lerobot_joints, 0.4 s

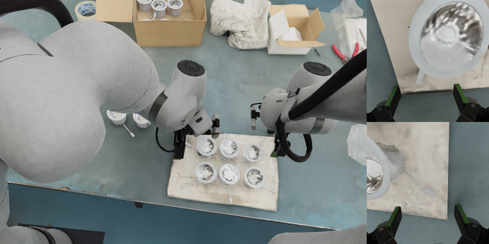R joints -17 16 12 -145 -8 149 -86, 403 -331 13, -20 0 -98, 98 1 -20, 85. L joints -37 24 -3 -131 -9 145 58, 361 -16 9, -20 2 -98, -98 -5 19, 86. Camera 4 -1 888, 46 -3 -89, 9 -99 7
{"right_j1.pos": -16.7, "right_j2.pos": 15.9, "right_j3.pos": 12.0, "right_j4.pos": -145.2, "right_j5.pos": -8.3, "right_j6.pos": 149.1, "right_j7.pos": -86.0, "right_grip.pos": 100, "left_j1.pos": -36.7, "left_j2.pos": 24.2, "left_j3.pos": -2.8, "left_j4.pos": -130.8, "left_j5.pos": -9.3, "left_j6.pos": 145.4, "left_j7.pos": 57.8, "left_grip.pos": 100}

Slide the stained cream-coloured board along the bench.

{"right_j1.pos": -16.7, "right_j2.pos": 15.9, "right_j3.pos": 12.0, "right_j4.pos": -145.2, "right_j5.pos": -8.3, "right_j6.pos": 149.1, "right_j7.pos": -86.0, "right_grip.pos": 100, "left_j1.pos": -36.7, "left_j2.pos": 25.4, "left_j3.pos": -2.8, "left_j4.pos": -128.1, "left_j5.pos": -10.7, "left_j6.pos": 145.2, "left_j7.pos": 58.2, "left_grip.pos": 100}
